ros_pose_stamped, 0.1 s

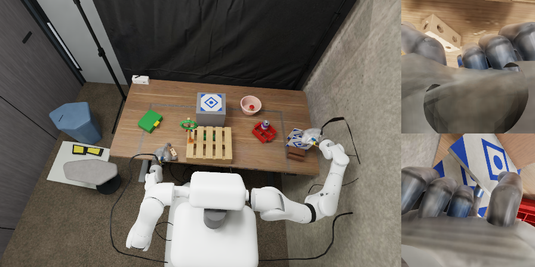R 485 -599 134, 2 -1 -100, -97 24 -2, 28, tips -47 -150 218, -49 -198 219, -19 -163 136, 2 -167 131, 22 -172 125. L 393 266 27, 28 -42 -86, 83 56 0, 85, tips -52 118 215, -56 222 216, -11 152 137, 10 155 132, 31 158 127. Camera -179 42 1379, 48 2 -88, 6 -100 1
right_pose: {position: {x: 0.4850, y: -0.5993, z: 0.1343}, orientation: {x: -0.617, y: 0.787, z: -0.008, w: 0.004}}
right_gripper: {position: 0.0282}
right_thumb: {thumb_x: -0.0475, thumb_y: -0.1503, thumb_z: 0.2183}
right_index: {index_x: -0.0487, index_y: -0.1978, index_z: 0.2194}
right_middle: {middle_x: -0.0186, middle_y: -0.1631, middle_z: 0.1364}
right_ring: {ring_x: 0.0015, ring_y: -0.1673, ring_z: 0.1310}
right_little: {little_x: 0.0220, little_y: -0.1717, little_z: 0.1254}
left_pose: {position: {x: 0.3930, y: 0.2663, z: 0.0268}, orientation: {x: 0.455, y: 0.851, z: -0.122, w: 0.232}}
left_gripper: {position: 0.0850}
left_thumb: {thumb_x: -0.0519, thumb_y: 0.1184, thumb_z: 0.2147}
left_index: {index_x: -0.0563, index_y: 0.2219, index_z: 0.2159}
left_middle: {middle_x: -0.0107, middle_y: 0.1522, middle_z: 0.1366}
left_ring: {ring_x: 0.0097, ring_y: 0.1551, ring_z: 0.1317}
left_little: {little_x: 0.0306, little_y: 0.1582, little_z: 0.1267}

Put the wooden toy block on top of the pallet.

right_pose: {position: {x: 0.4849, y: -0.5990, z: 0.1341}, orientation: {x: -0.617, y: 0.787, z: -0.008, w: 0.003}}
right_gripper: {position: 0.0296}
right_thumb: {thumb_x: -0.0474, thumb_y: -0.1505, thumb_z: 0.2182}
left_pose: {position: {x: 0.3930, y: 0.2646, z: 0.0180}, orientation: {x: 0.454, y: 0.851, z: -0.123, w: 0.232}}
left_gripper: {position: 0.0868}
left_thumb: {thumb_x: -0.0517, thumb_y: 0.1189, thumb_z: 0.2148}
left_index: {index_x: -0.0560, index_y: 0.2213, index_z: 0.2161}
